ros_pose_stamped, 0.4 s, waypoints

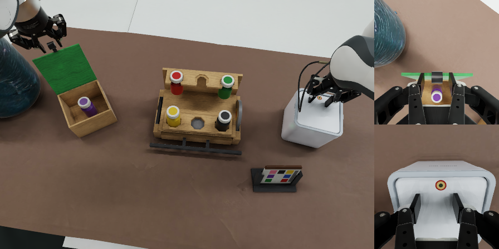R 617 -346 133, -2 3 -100, -17 -99 -3, 49. L 625 468 244, 21 16 -97, 59 -81 0, 45. Camera 181 24 777, 42 4 -91, 13 -99 1
right_pose: {position: {x: 0.6173, y: -0.3461, z: 0.1334}, orientation: {x: -0.996, y: 0.083, z: 0.012, w: 0.016}}
right_gripper: {position: 0.0493}
left_pose: {position: {x: 0.6254, y: 0.4678, z: 0.2444}, orientation: {x: -0.943, y: -0.306, z: -0.124, w: 0.042}}
left_gripper: {position: 0.0446}

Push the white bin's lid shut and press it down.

right_pose: {position: {x: 0.6193, y: -0.3458, z: 0.1334}, orientation: {x: -0.997, y: 0.077, z: 0.008, w: 0.003}}
right_gripper: {position: 0.0496}
left_pose: {position: {x: 0.6253, y: 0.4681, z: 0.2453}, orientation: {x: -0.943, y: -0.306, z: -0.125, w: 0.041}}
left_gripper: {position: 0.0441}
